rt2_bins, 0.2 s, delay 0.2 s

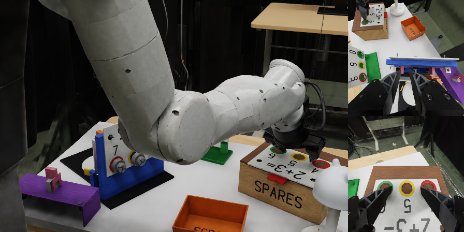R 502 -439 103, 56 -19 -81, -33 -94 -1, 69. L 444 -56 187, -19 -39 -90, -90 44 0, 20. Camera -434 -465 611, 86 30 -42, 33 -94 0

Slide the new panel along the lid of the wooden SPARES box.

0 128 128 128 128 128 128 31 131 126 128 128 129 126 190
